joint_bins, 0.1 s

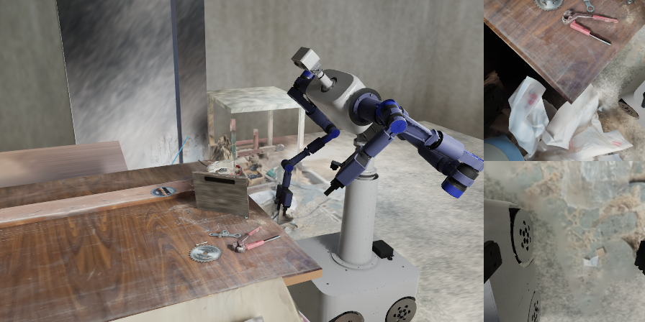R joints -94 78 100 -103 21 47 -8, 227 -421 -327, 14 1 -99, -3 -100 -1, 82. L joints 2 13 -75 -94 -102 85 31, 552 647 321, 45 -42 -79, -68 -73 0, 82. Base. Camera 1234 1741 867, -31 -89 -34, -94 33 0

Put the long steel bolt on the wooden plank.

128 128 128 128 128 128 128 255 128 128 128 128 128 128 128 255 131 125 127
